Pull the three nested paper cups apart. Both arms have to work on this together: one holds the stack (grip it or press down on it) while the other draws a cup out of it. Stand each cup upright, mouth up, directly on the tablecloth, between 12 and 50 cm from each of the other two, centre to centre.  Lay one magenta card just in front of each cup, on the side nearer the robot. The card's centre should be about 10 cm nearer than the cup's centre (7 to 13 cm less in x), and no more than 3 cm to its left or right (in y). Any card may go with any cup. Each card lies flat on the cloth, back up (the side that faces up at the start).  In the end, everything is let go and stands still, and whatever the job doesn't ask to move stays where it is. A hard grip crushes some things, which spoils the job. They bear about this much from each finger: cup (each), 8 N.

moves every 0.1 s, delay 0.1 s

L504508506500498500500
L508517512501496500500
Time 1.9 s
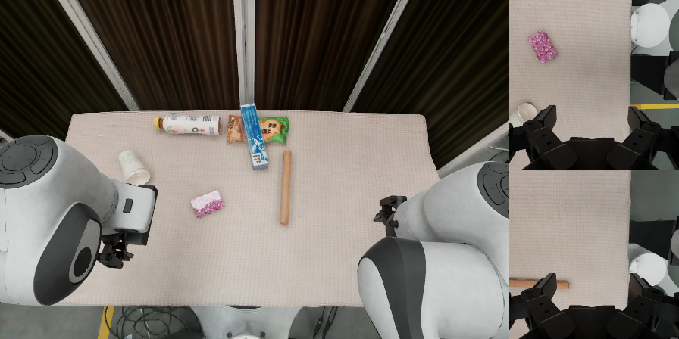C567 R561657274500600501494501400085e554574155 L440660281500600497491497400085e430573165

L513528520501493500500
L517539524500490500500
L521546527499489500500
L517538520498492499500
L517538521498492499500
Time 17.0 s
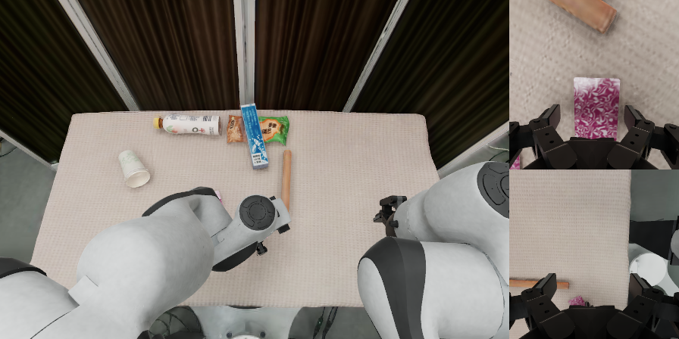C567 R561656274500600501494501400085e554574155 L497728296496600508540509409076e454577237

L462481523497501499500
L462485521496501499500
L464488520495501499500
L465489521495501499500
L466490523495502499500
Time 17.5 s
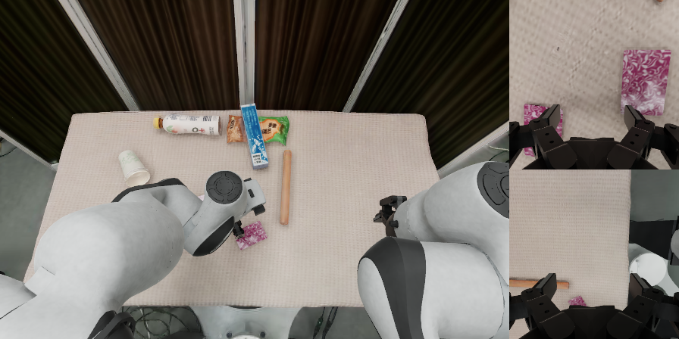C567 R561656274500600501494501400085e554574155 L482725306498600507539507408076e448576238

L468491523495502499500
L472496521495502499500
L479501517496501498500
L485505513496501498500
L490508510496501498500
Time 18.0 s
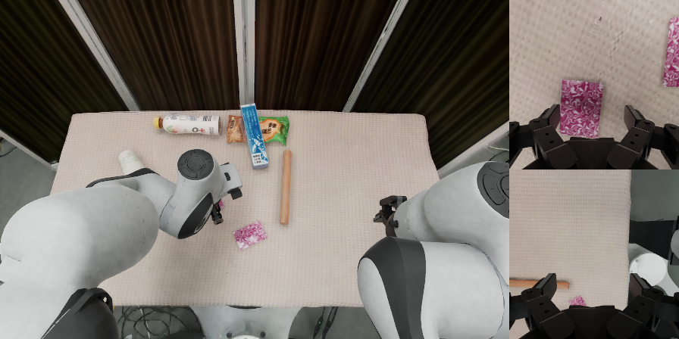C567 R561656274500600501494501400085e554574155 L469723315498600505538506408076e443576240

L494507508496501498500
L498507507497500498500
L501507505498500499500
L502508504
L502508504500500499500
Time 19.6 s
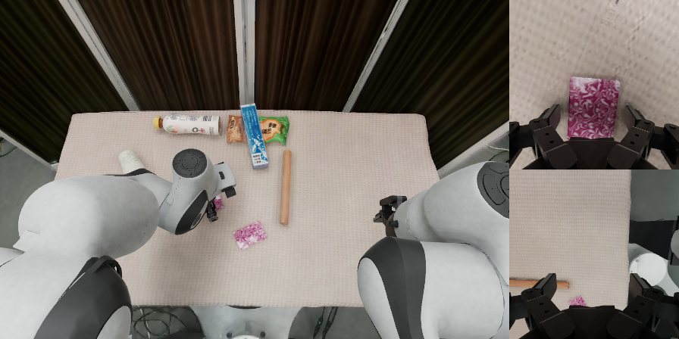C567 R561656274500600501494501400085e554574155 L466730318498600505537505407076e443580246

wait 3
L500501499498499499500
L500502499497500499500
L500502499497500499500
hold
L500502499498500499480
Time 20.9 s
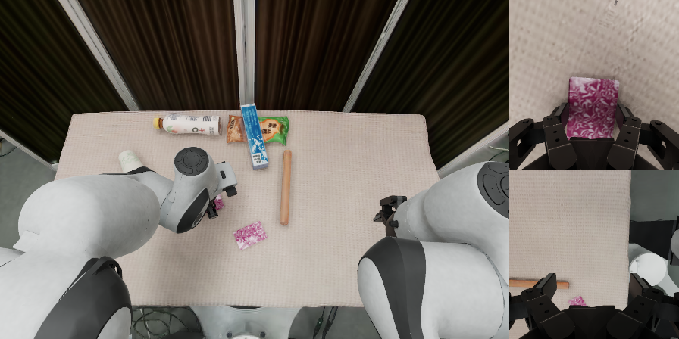C567 R561656274500600501494501400085e554574155 L466730318497600504537504407056e443580246

L499500501500499499491
L499500500501499499492
L498490499501499499492
L497479498501499499492
L484476491
L472474483
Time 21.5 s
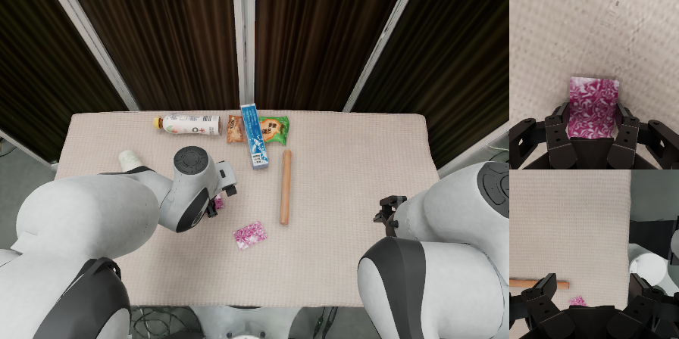C567 R561656274500600501494501400085e554574155 L466728318497600504537505407054e442580245

L465475475
L458480468
L457484464
L456487463
L468489471
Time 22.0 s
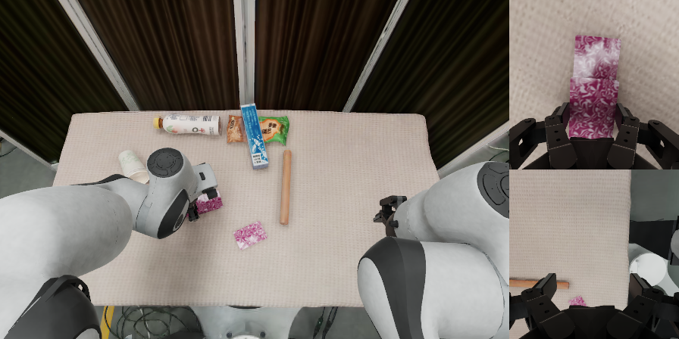C567 R561656274500600501494501400085e554574155 L453724313497600503538504408054e438575240

L468490472
L466490473503501499490
L461490471503501499490
L467490475503501499490
L469492475503501499490
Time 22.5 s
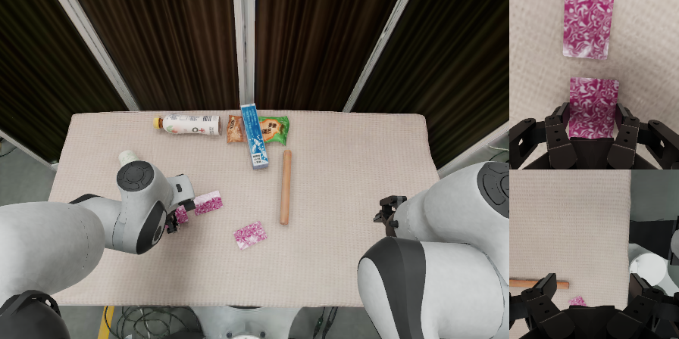C567 R561656274500600501494501400085e554574155 L440724305497600502538503407054e434573235

L473493477503501499490
L475495478503501499490
L477495480503500499490
L480494482503500500490
L486497486503500500490
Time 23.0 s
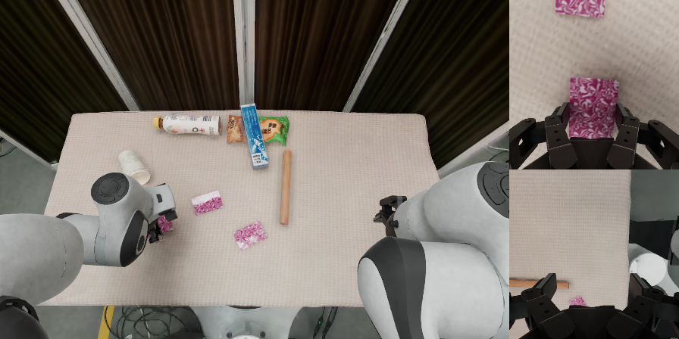C567 R561656274500600501494501400085e554574155 L430725300498600502538502407054e431572232

L491498489503501500490
L494500491503501500490
L495502492503502500490
L495505492503502500490
L494507493503502500490
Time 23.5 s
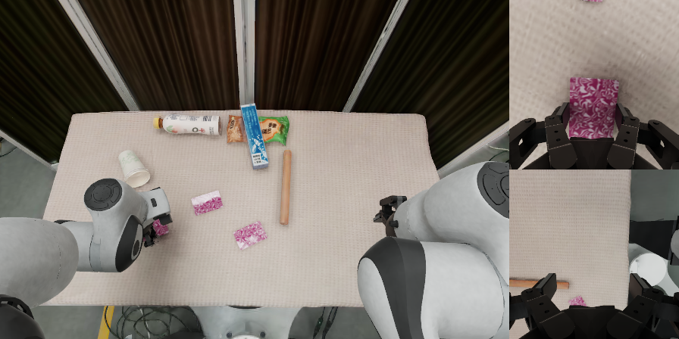C567 R561656274500600501494501400085e554574155 L427726298498600503538503408054e430572232

L495507493
L496506494
L496504495
L497503496
L497502496
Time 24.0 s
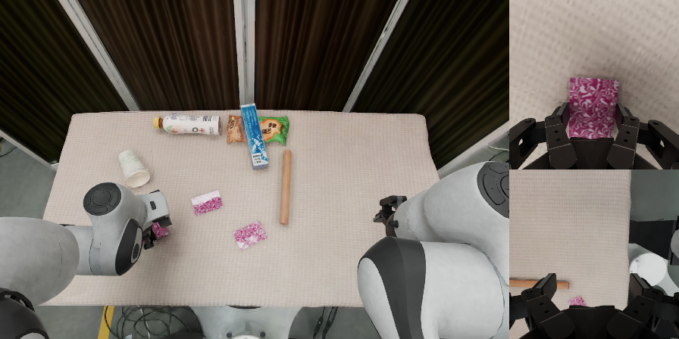C567 R561656274500600501494501400085e554574155 L427727297498600503538504408054e430572233

L497501496
L498501496
L499500498
hold
hold
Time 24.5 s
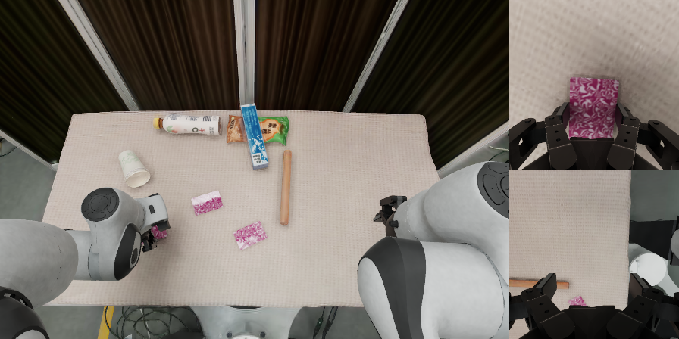C567 R561656274500600501494501400085e554574155 L426728296498600505537505407054e430572233

hold
L500499501500499500522
L500499501500499500522
L500499501500499500522
L500499501500499500512
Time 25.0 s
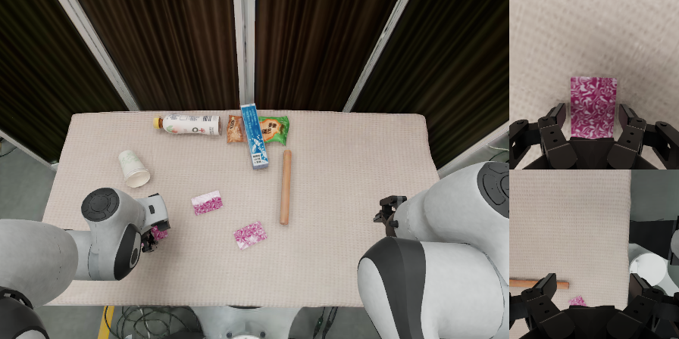C567 R561656274500600501494501400085e554574155 L426728296498600505537505407070e430572233

hold
hold
hold
hold
hold
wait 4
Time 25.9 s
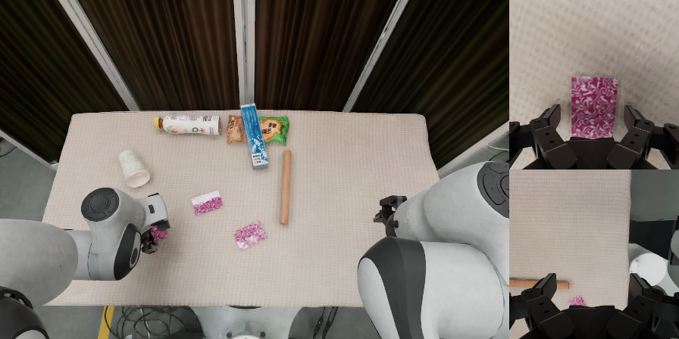C567 R561656274500600501494501400085e554574155 L426728296498600505537506407076e429572233

L500503499
L499505498
L499506498
L499506498
L500506498
L500506498
L500506498
L500505498
L500504499
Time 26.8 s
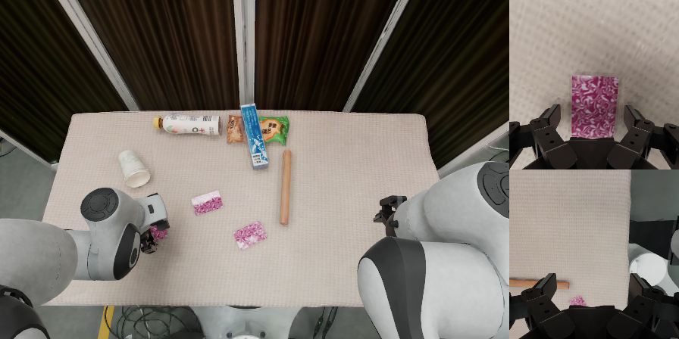C567 R561656274500600501494501400085e554574155 L425728296498600505538505408076e429572234

L500503499
hold
hold
hold
hold
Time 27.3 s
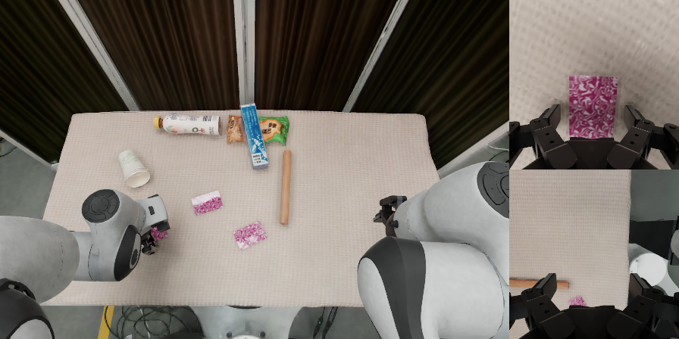C567 R561656274500600501494501400085e554574155 L425730296498600505538505408076e429573235

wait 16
R492506499498506504500 L500499501
R485511498496512508500 L500500501
R477516497494518511500
R473520497492520513500
R471521497490522514500 L501501500500501500481
R470521498489522514500 L501501500500501500481
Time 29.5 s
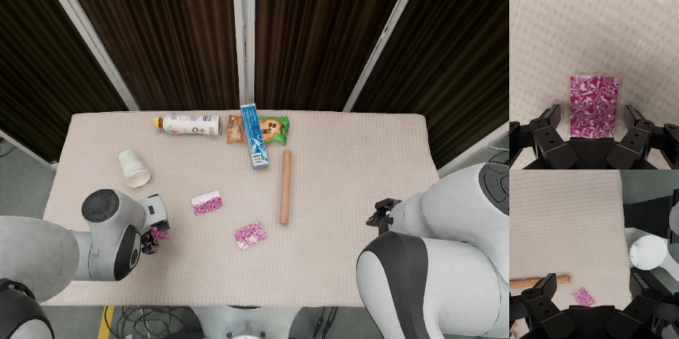C567 R556660273490599498478496403085e555573157 L425730296498600505538505408075e429573235

R471520498488523514500 L501501500500500500483
R471518499488523513500
R471517499487523513500 L500501500500500500489
R471515499487522513500 L500501500500500500489
R472514499487522513500 L500501499500500500491
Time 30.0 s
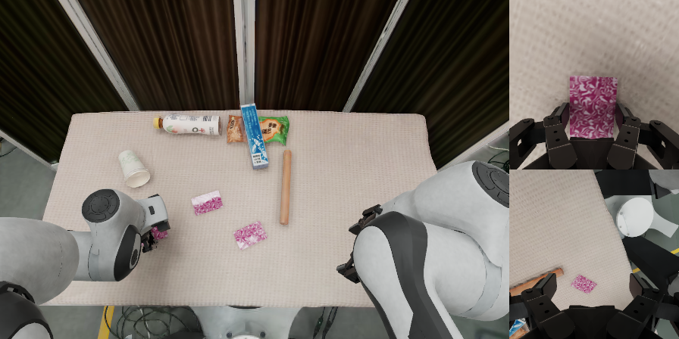C567 R546666272472596491454479414085e555570163 L426729295498600505537505407051e429573234

R472513500487522512500 L500500500
R473513500486522512500 L501492499
R473512500486522512500 L502484499
R474511501485522511500 L516479499
R475510501485521511500 L530476496
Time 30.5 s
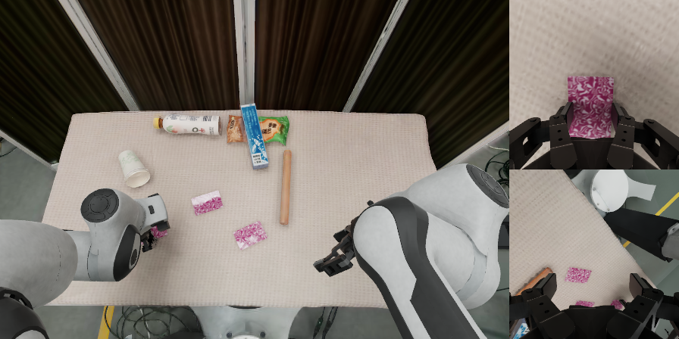C567 R536670272456589487437459434085e555568169 L426727296498600506537506407046e430572233

R481507502488516508500 L531480494
R483506502489514508500 L540487492
R482505503489515508500 L544493490
R482505503489514508500 L544498489
R483505503489515508500 L546500489
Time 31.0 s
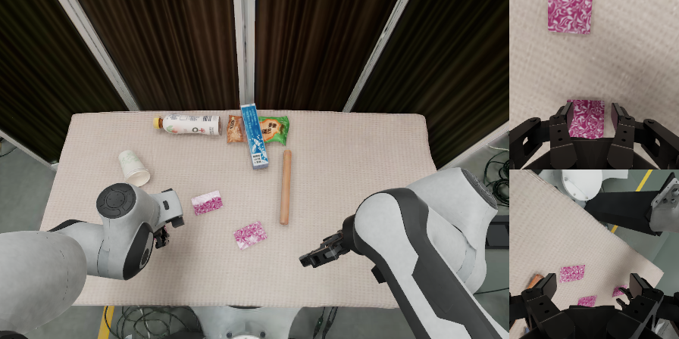C567 R530672273445583486430446454085e556567174 L437722297498600507536507407046e433569227

R483505502488515508500 L546500490
R483505502488514508500 L544500491
R484505503489514508500 L539503493
R485505503489513508500 L532505495
R486504503490511507500 L526507497
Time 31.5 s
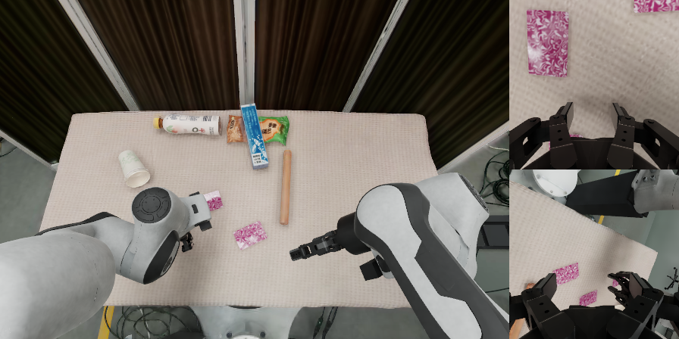C567 R525674273437576487428436473085e556566178 L454722295498600507536507407046e437569226

R488504503491510506500 L521509498
R489503503493508505500 L517510498497499501500
R492502502495505504500 L513514498497499500500
R494501501497504503500 L510517498497499500500
R495500501497503503500 L508519499497499500500
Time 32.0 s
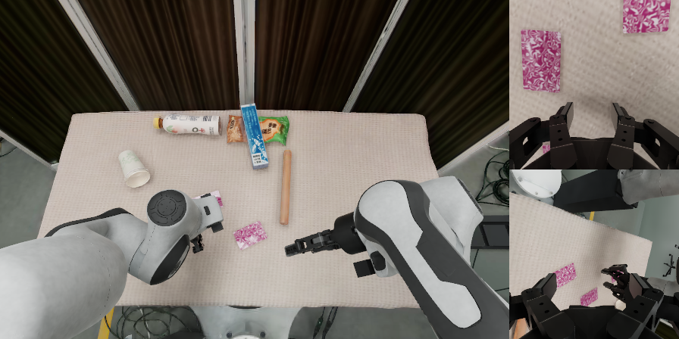C567 R523675274432572487429431484085e556566181 L459722295498600508536508407046e439570226

R495500501498502502500 L508520500497499500500
R495500501498502502500 L508520501
R495501501 L507518502
R497501501 L506516502
R499501500 L505513502
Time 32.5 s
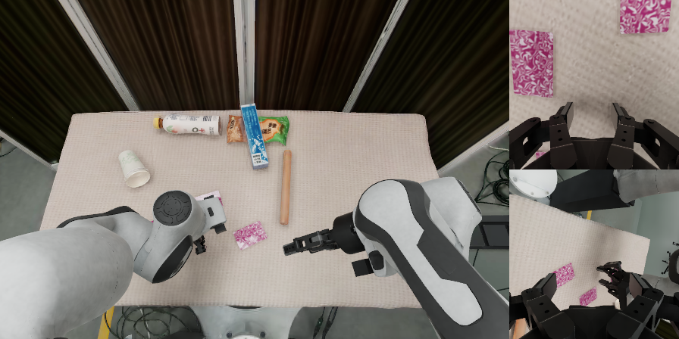C567 R522675274431571487430430487085e557566181 L460725294498600506536506407046e439571230

R500501501 L504511502
L504510502
L504509502
L504509501
L503507501
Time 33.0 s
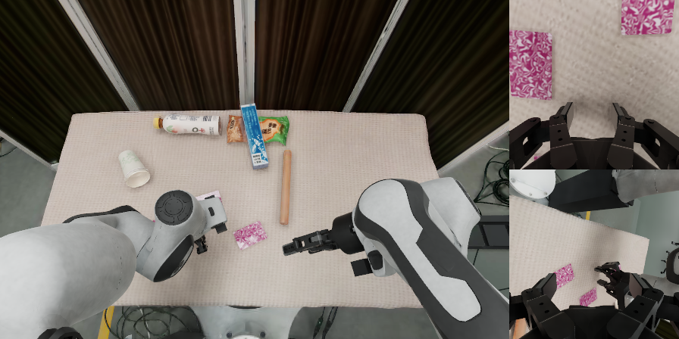C567 R522675274430571487430429488085e557566182 L461726294498600505537506407046e440572232

L502504501
hold
hold
L499497500
L499497499
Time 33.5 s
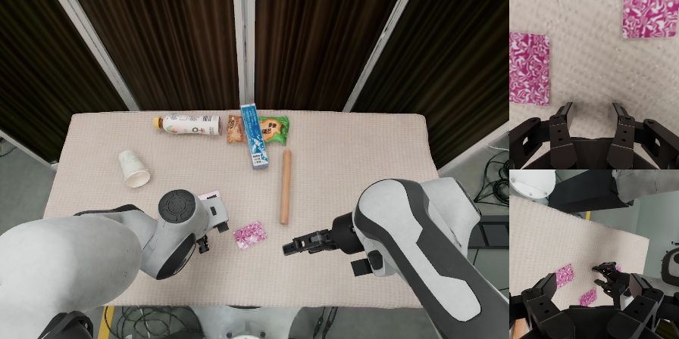C567 R522675274430571487430429488085e557566182 L462728295498600505537505407046e440573234

L499497499
L499497499
L499497499
L499497499
L499498499
L499498499
L499498499
L499498499
L499498499
L499498498
L499498498
L499499498
L499499497
L499500498
hold
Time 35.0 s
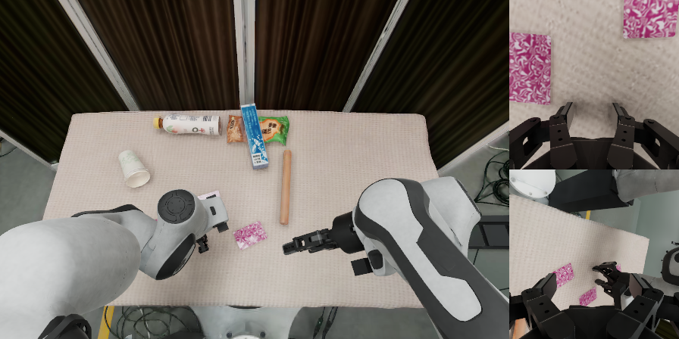C567 R522675274430571487430429487085e557566182 L462728295498600505537505407046e440573234

hold
hold
hold
L500489501500500500539
L500478502500500500539
L500474516499501500536
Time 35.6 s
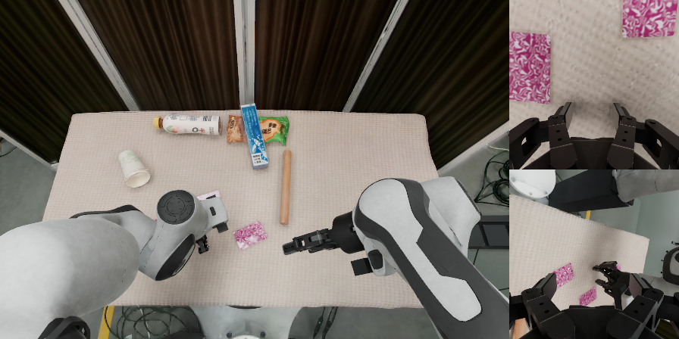C567 R522675274430571487430429487085e557566182 L462727295498600505537506407055e440572233

L501474528497503499524
L501478537496504499512
L502487531496503499500
L504496529496502498500
L506503525495502498500
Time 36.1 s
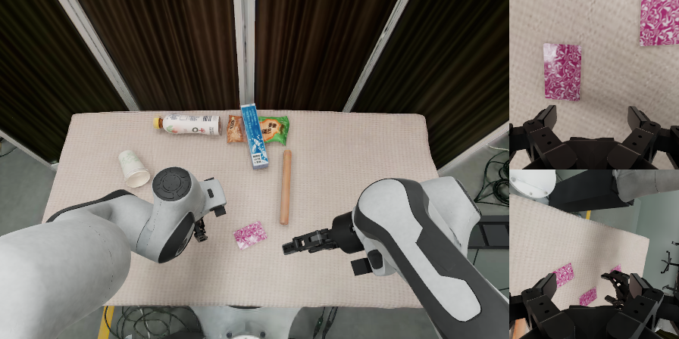C567 R522675274431571487430429487085e557566182 L460718304497600506535506406085e439570228

L507508524495502497500
L508511524495502497500
L508513522495502497500
L508514519495502497500
L508513517495502497500
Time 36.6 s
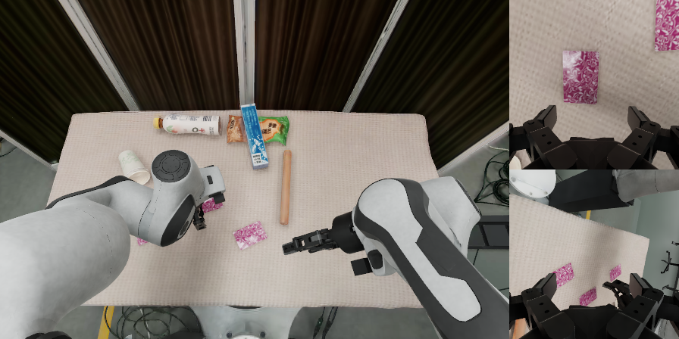C567 R522675274431571487430429487085e557566182 L460716311497600505532505406085e439571231

L508512516495501497500
L508512515495501497500
L508511515495501497500
L509511513495501497500
L509511510495501497500
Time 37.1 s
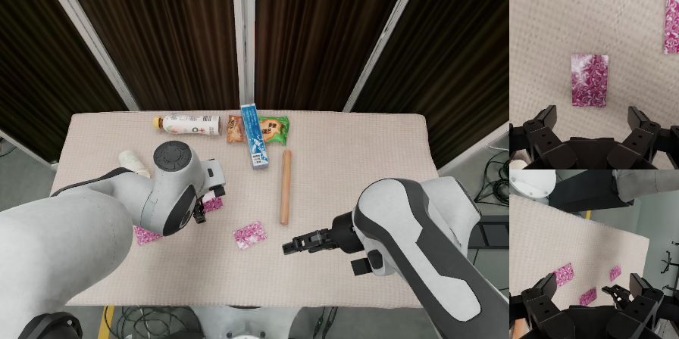C567 R522675274431571487430429487085e557566182 L460716315497600504531504405085e439573234

L509512507496500497500
L508512505496500497500
L508511504496500497500
L508511505496500497500
L507510505497500497500
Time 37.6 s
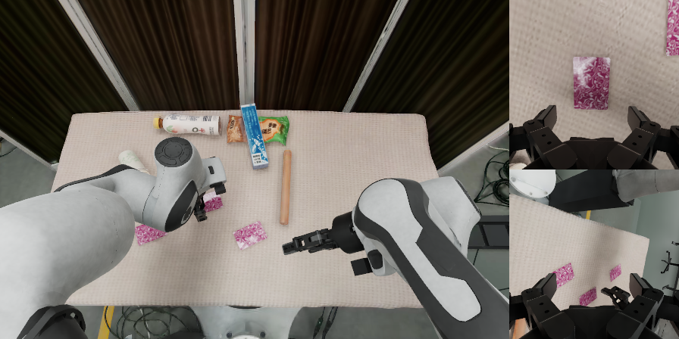C567 R522675274431571487430429487085e557566182 L461717316498600502531502405085e439573235

L504508505
L502505503
hold
L500498499
L500496498
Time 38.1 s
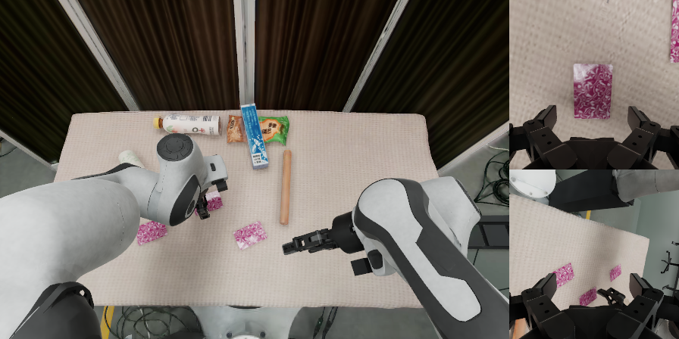C567 R522675274431571487430429487085e557566182 L462720317500600499531499405085e439575239

L499496498
L499496498
L499496498
L499496498
L499496498
L499496498
L499497497
L499498497
L499499497
L499500497
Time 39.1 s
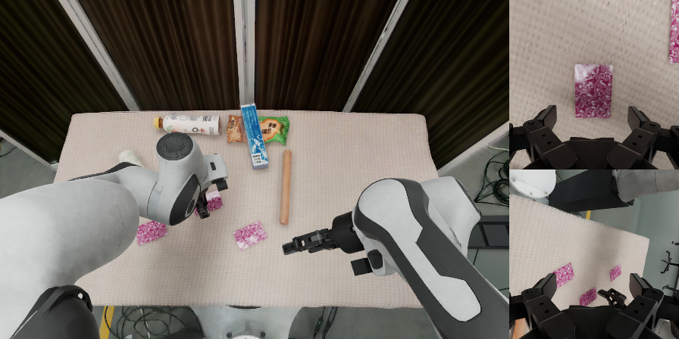C567 R522675274431571487430429487085e557566182 L462719318500600500531500405085e439575239

L499501497
hold
hold
hold
hold
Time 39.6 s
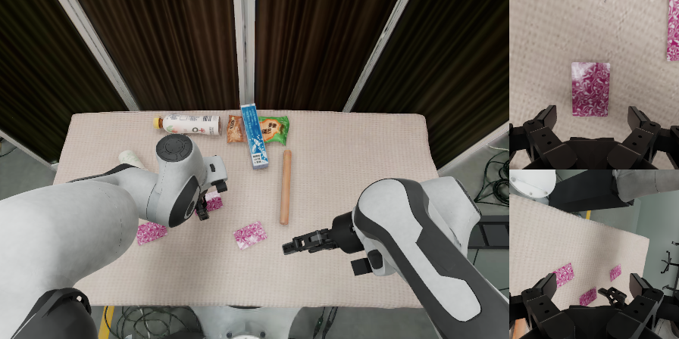C567 R522675274431571487430429487085e557566182 L462719316500600499531499405085e439575238

hold
L503505503500500500491
L506511503500501500491
L508518504500501500492
L509523504
L509527505
L509528506
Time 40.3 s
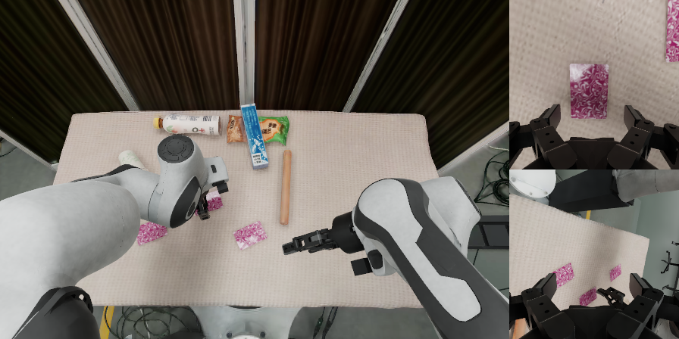C567 R522675274431571487430429487085e557566182 L463720316500600499530499405076e439575239

L507525507
L505523509
L504521510
L504521511
L504521511
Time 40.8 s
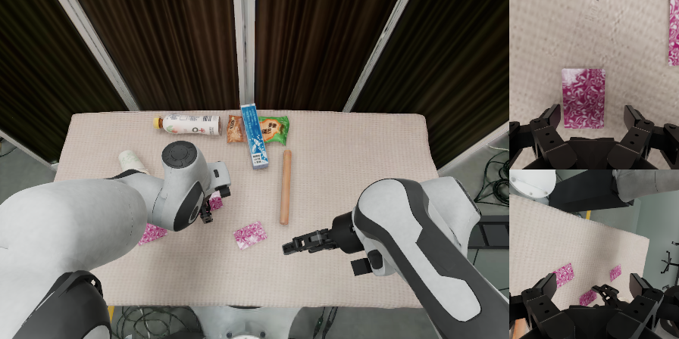C567 R522675274431571487430429487085e557566182 L464725315501600498530498405076e440577243

L503519511
L503517511
L503514511
L503513512
L503512511
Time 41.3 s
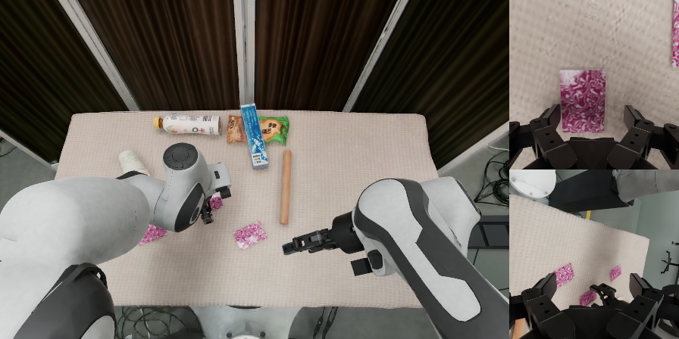C567 R522675274431571487430429487085e557566182 L465727315502600498530498405076e440579244

L502512511
L502512509
L502510506
L501506504
L500501502
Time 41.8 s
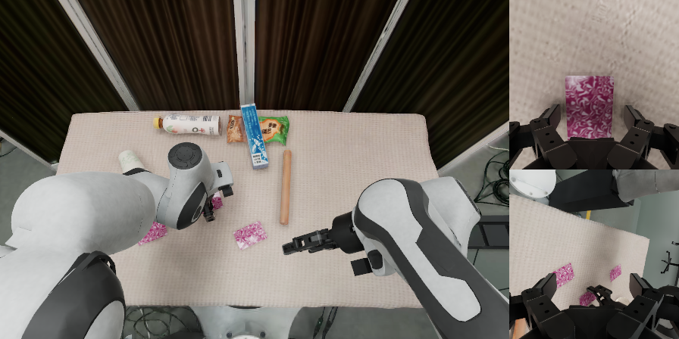C567 R522675274431571487430429487085e557566182 L465730317500600499530499405076e441581247

L499497500
L499496499
L499496499
L499496499
L499495499
L499494499
L499495498
L499495498
L499496497500500500481
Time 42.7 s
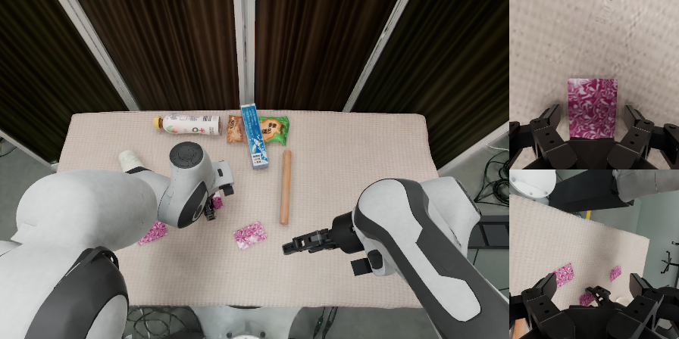C567 R522675274431571487430429487085e557566182 L465731318500600499530499405076e441581248

L499496497500500500481
L499496497500500500483
L497497496
L497499494499500500489
L497499494499500500489
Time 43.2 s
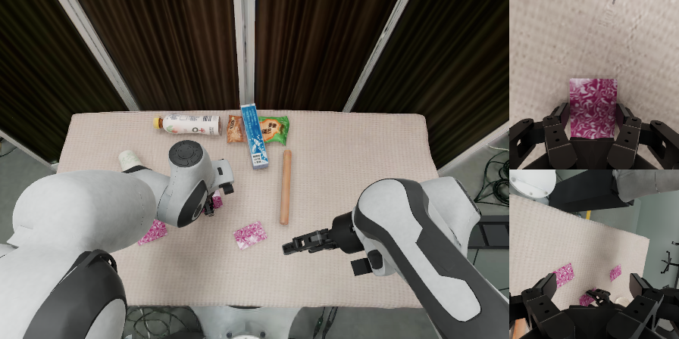C567 R522675274431571487430429487085e557566182 L466730319500600500530500405056e441581247

L497499494499500500491
L497502493
L497495492
L498487493
L496480482
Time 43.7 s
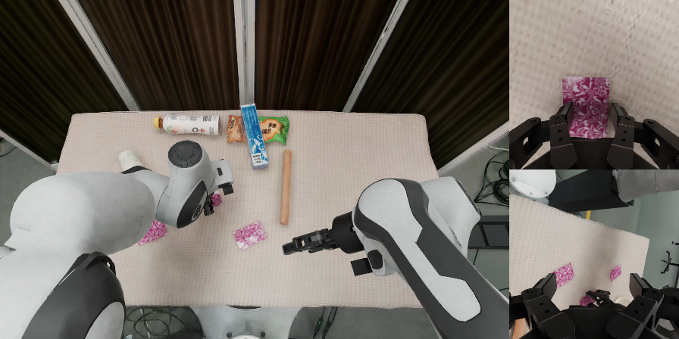C567 R522675274431571487430429487085e557566182 L465729319500600500530500405046e441580246

L495474469
L494478456
L494483449
L495488449
L498492465
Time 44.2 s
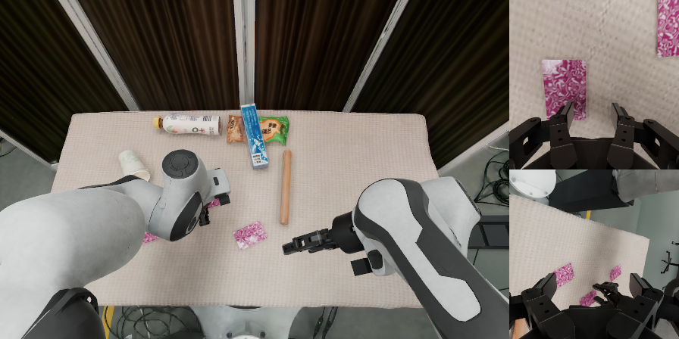C567 R522675274431571487430429487085e557566182 L463724308498600499530500405046e440575238

L499498473
L500502480
L501505482
L502506484
L503503487
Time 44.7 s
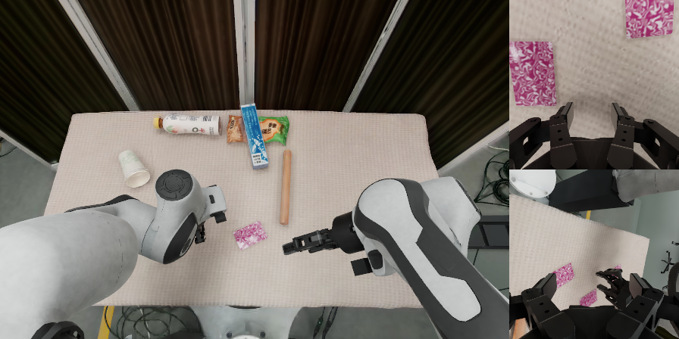C567 R522675274431571487430429487085e557566182 L461724298498600499529499404046e439572233

L503503492
L504504496
L504506498
L504508499
L504510499
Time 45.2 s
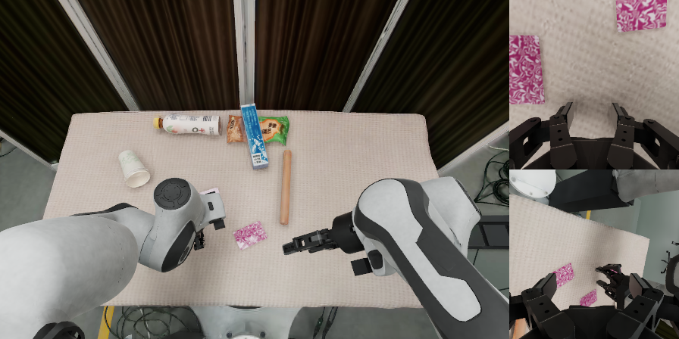C567 R522675274431571487430429487085e557566182 L460726295499600499529499404046e439572233

L504510500
L504509501
L504508502
L504508502
L504507503
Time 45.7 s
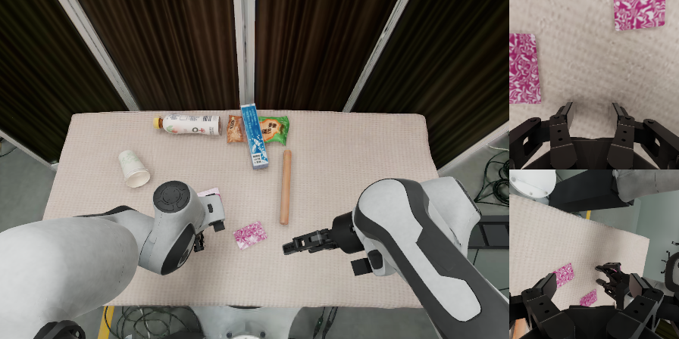C567 R522675274431571487430429487085e557566182 L460727294499600499530499404046e440572233

L504507503
L504507502
L503505502
L503503502
L502501503
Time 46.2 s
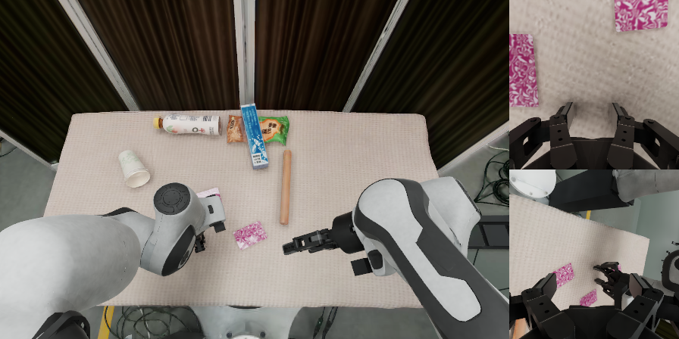C567 R522675274431571487430429487085e557566182 L461729294500600499530499405046e440573235

L502499503
L502498503
L501498501
hold
hold
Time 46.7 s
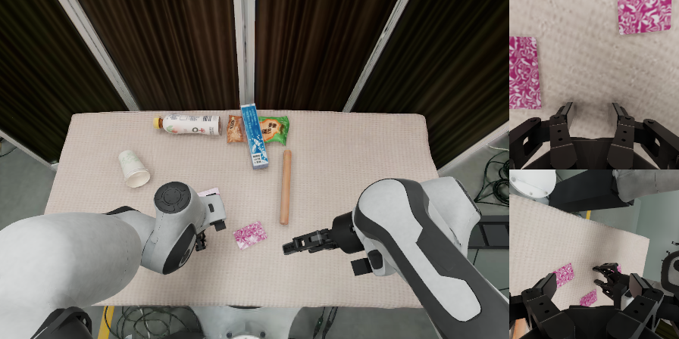C567 R522675274431571487430429487085e557566182 L461729295500600500530500405046e440573235

hold
hold
hold
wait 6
L500492500500500500539
L500485500500500500539
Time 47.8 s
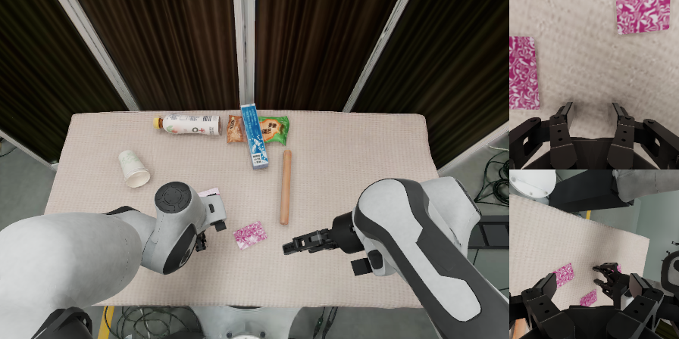C567 R522675274431571487430429487085e557566182 L461729295500600499530499405047e440573235

L500473509500500500537
L499462517501501500525
L497465531502502501513
L495473538502502501500
L494484538
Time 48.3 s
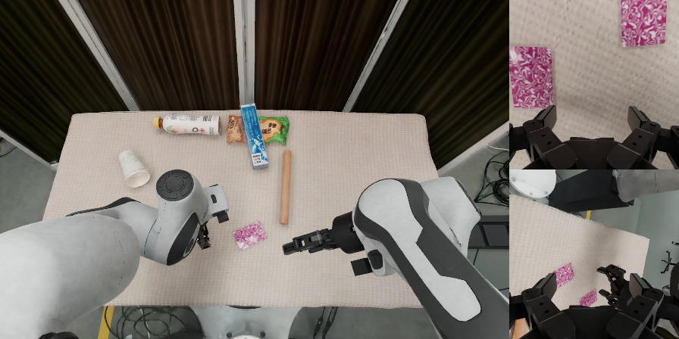C567 R522675274431571487430429487085e557566182 L463722299500600499532499405085e440572231

L492494528
L491500525
L491505523
L491507523
L491507523
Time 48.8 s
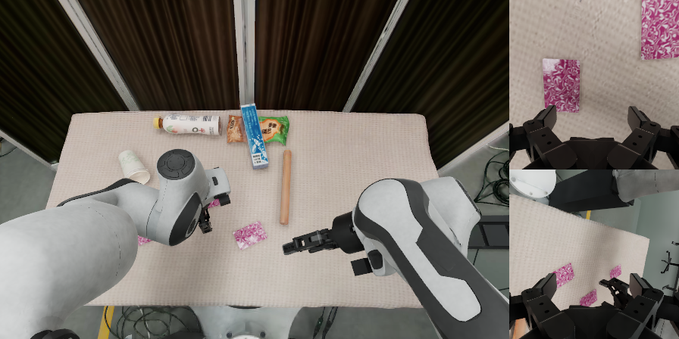C567 R522675274431571487430429487085e557566182 L464717308500600500533500405085e439572232

L490506521
L489505519
L489505518500503501500
L489504517500503501500
L489504517500503501500
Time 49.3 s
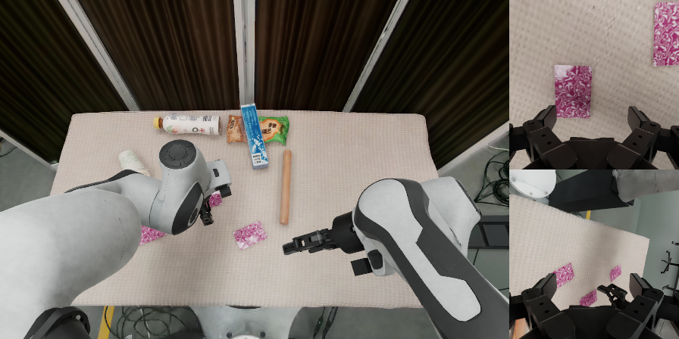C567 R522675274431571487430429487085e557566182 L465718313501600500533499406085e440573235

L489504514500503501500
L489504511500503501500
L488504509
L488504507
L488504507
